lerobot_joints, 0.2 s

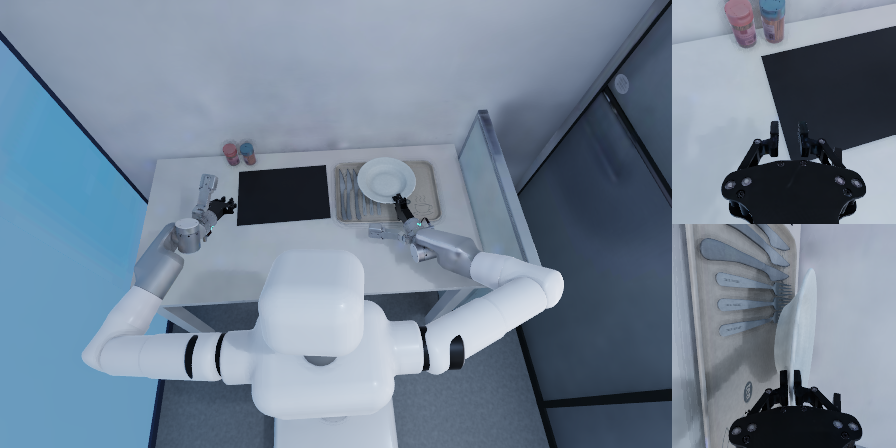R joints 73 63 -113 -102 1 25 -21, 546 -248 81, 91 23 -36, 35 8 93, 6. L joints -19 67 27 -107 -74 33 15, 533 323 130, 80 -17 -58, -20 -98 0, 20. Camera -121 -30 1165, 47 -1 -88, -3 -100 -1
{"right_j1.pos": 72.7, "right_j2.pos": 63.1, "right_j3.pos": -113.1, "right_j4.pos": -101.6, "right_j5.pos": 1.4, "right_j6.pos": 25.3, "right_j7.pos": -21.0, "right_grip.pos": 9, "left_j1.pos": -18.9, "left_j2.pos": 66.7, "left_j3.pos": 27.3, "left_j4.pos": -106.9, "left_j5.pos": -73.5, "left_j6.pos": 32.8, "left_j7.pos": 15.1, "left_grip.pos": 29}

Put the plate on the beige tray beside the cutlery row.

{"right_j1.pos": 72.6, "right_j2.pos": 68.1, "right_j3.pos": -112.8, "right_j4.pos": -99.2, "right_j5.pos": 0.7, "right_j6.pos": 20.5, "right_j7.pos": -21.6, "right_grip.pos": 0, "left_j1.pos": -18.9, "left_j2.pos": 66.7, "left_j3.pos": 27.3, "left_j4.pos": -106.9, "left_j5.pos": -73.5, "left_j6.pos": 32.8, "left_j7.pos": 15.1, "left_grip.pos": 29}
